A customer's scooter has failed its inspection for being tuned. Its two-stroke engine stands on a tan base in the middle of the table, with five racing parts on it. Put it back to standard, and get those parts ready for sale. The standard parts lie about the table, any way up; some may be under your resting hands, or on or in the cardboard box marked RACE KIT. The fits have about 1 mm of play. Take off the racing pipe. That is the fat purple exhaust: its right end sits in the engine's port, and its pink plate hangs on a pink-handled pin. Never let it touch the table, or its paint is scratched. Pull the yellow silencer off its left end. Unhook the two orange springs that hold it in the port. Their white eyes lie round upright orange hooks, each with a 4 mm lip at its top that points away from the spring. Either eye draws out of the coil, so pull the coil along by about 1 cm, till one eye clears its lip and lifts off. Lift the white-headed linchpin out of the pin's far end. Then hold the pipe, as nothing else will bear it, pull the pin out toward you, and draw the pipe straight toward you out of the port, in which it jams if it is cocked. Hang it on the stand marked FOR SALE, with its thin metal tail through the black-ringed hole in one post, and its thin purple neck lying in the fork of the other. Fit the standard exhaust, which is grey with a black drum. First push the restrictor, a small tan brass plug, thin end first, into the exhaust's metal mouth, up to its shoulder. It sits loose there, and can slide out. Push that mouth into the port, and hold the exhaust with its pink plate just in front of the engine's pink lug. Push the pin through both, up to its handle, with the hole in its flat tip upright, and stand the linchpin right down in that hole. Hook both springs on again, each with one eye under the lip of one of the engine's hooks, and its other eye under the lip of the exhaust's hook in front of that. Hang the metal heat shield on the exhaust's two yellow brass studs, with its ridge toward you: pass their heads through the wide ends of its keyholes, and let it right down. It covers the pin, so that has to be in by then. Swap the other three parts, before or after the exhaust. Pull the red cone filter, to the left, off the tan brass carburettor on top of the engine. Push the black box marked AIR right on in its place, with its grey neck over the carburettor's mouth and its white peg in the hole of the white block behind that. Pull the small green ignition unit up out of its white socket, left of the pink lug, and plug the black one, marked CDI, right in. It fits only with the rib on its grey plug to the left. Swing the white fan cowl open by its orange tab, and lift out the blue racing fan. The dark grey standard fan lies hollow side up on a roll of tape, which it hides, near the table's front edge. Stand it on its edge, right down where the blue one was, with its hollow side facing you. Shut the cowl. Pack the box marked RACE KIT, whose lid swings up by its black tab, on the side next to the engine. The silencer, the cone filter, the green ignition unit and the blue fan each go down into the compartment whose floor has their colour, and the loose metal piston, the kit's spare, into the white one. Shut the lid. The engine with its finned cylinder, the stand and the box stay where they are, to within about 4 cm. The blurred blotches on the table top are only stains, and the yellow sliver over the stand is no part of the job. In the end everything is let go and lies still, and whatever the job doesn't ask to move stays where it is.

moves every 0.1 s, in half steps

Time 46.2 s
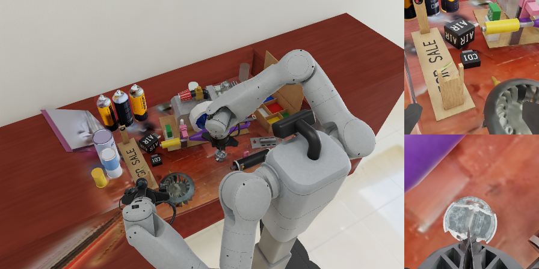C549 R513780468507598520594500466000e572671469 L447748408494557582600497509083e508751318

R500500500500500500540
R500500500500500500540
R500500500500500500530
R500500500500500500517
R500500500500500500506
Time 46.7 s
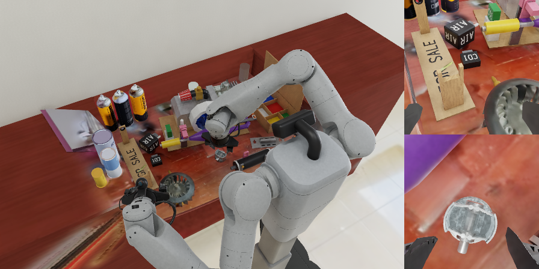C549 R513780468507598520594500466060e572671469 L447748408494557582600497509083e508751318

hold
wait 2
R500512502
R502524504
R504530506
R504532506500498498500
